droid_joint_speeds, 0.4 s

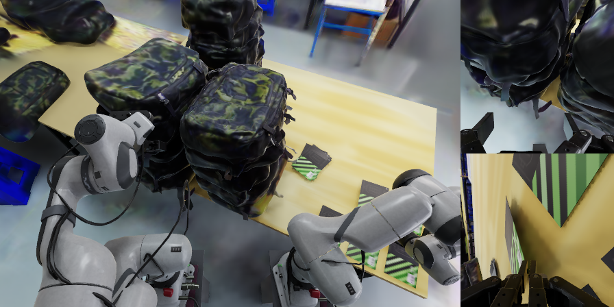R joints -63 57 -20 -109 91 109 -69, 246 -748 51, 82 10 -57, -57 -4 -82, 7. L joints 4 -63 6 -162 1 125 7, 345 298 520, 44 -3 -90, 0 -100 3, 88. Camera -126 1 1250, 53 1 -85, 1 -100 -1

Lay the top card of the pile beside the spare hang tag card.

[-0.01, 0.03, 0.00, 0.03, -0.01, -0.01, 0.01, 1.00, 0.00, 0.00, 0.00, 0.00, 0.00, 0.00, 0.00, 0.00]
